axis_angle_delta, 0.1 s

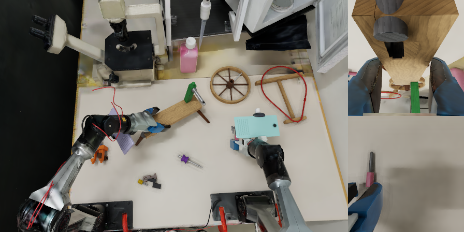R 241 -289 38, 43 -1 -90, -2 -100 0, 28. L 335 18 105, 26 -47 -84, 89 47 1, 68. Camera 46 -24 984, 32 -1 -95, -7 -100 -1

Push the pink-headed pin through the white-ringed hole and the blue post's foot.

right position: 0.5 0.1 -1.1; rotation: 0.42 0.58 0.70 0.6; gripper: 2.9
left position: 0.0 0.0 0.0; rotation: 0.40 0.65 0.64 0.1; gripper: 3.0
